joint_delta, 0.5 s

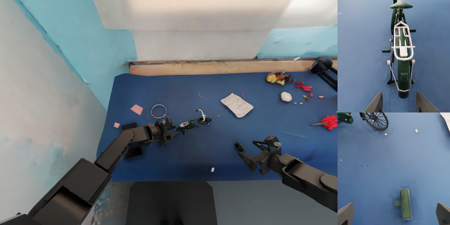R joints 19 61 36 -103 -42 -3 -1, 366 -298 76, 66 43 -62, 53 -85 -2, 85. L joints 7 -14 -30 74 1 -41 -6, 461 -8 28, 33 -82 -46, -93 -37 -1, 35. Torso joints 12. Base. Camera 217 23 624, 50 0 -87, 0 -100 0

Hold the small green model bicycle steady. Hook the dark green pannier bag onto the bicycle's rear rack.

R389535545591591730461499 L500502500500500500500499 B500500500
